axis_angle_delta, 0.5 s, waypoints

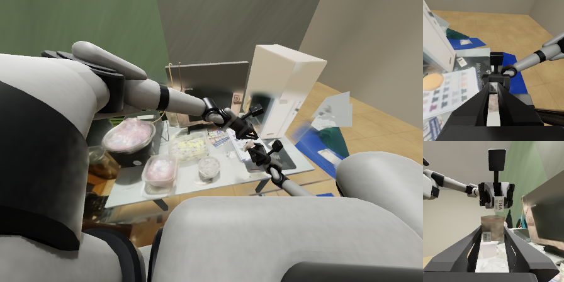R 425 -117 206, 10 76 64, 99 -4 -10, 41. L 439 -134 258, -8 -83 -56, -100 4 9, 14. Base. Camera 62 58 620, 69 0 -72, 0 -100 0

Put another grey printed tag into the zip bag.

right position: 0.0 0.0 0.0; gripper: 3.6
left position: 0.2 0.5 -0.2; rotation: 0.16 -0.63 0.76 0.3; gripper: 1.2
base: 0.0 0.0 0.0
